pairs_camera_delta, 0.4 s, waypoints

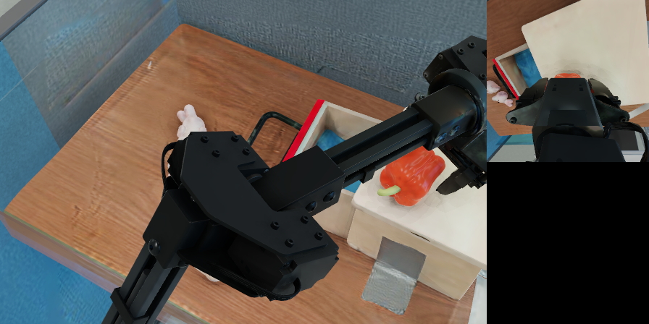R 185 -3 575, -17 43 89, 63 74 -24, 53. Camera 603, 0 -59 -81

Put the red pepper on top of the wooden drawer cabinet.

position x=+9 y=-10 z=-32 rotation rx=+0.6 ry=+0.7 rz=+0.6 grip=+3
